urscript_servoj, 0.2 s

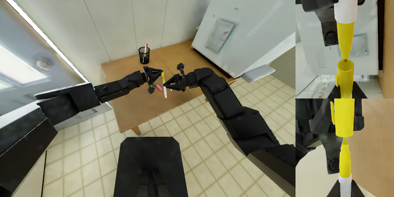R joints -21 29 24 -106 -103 -24 69, 490 -71 133, 1 93 -36, 13 -36 -93, 10. L joints 48 -26 -80 80 -38 25 18, 577 -52 141, 28 -95 14, 13 -11 -99, 11. Torso joints 100. Base. Camera 220 25 470, 50 -1 -87, -1 -100 0
servoj([-0.3733, 0.5057, 0.4225, -1.8522, -1.7977, -0.4184, 1.2062]) # right
rq_move(229) # right
servoj([0.8373, -0.4623, -1.3918, 1.3918, -0.6716, 0.4319, 0.3056]) # left
rq_move(226) # left
set_torso([0.100])
set_base([0.000, 0.000, 0.0000])

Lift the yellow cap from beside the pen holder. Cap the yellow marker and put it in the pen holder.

servoj([-0.3872, 0.5055, 0.4260, -1.8377, -1.7977, -0.4184, 1.2102]) # right
rq_move(254) # right
rq_move(255) # left
set_base([0.000, 0.000, 0.0006])
